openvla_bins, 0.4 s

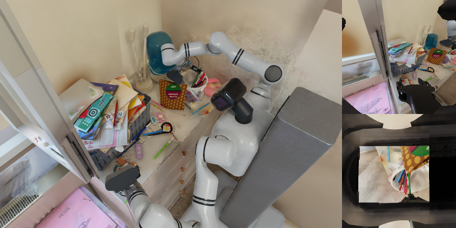R 155 -238 1298, 51 8 86, -68 -58 46, 5. L -172 214 872, -38 -18 91, 88 -36 30, 66. Camera 1049, 0 -62 -78

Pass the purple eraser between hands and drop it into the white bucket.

128 127 128 129 128 128 78 128 128 128 128 128 128 255
